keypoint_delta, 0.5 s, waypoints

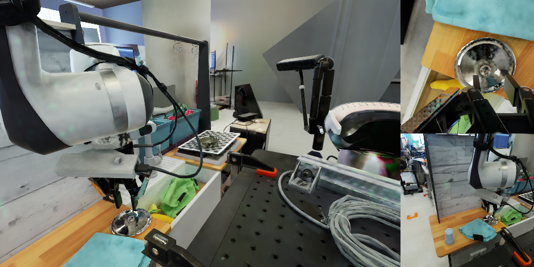R -178 308 399, 1 99 11, -100 1 3, 32. Camera 373, 0 31 95, 100 0 0

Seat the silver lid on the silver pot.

R502547505495500500504499499
